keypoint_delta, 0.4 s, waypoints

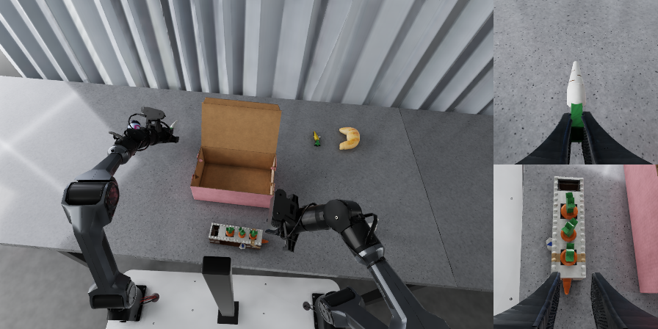R 85 690 268, -59 79 15, 17 -7 98, 24. L -271 783 674, 24 62 74, 95 0 -31, 8. Camera 834, 2 83 56, 100 -3 0

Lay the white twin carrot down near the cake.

R500500500501500504499501496 L510444475496491508512490504
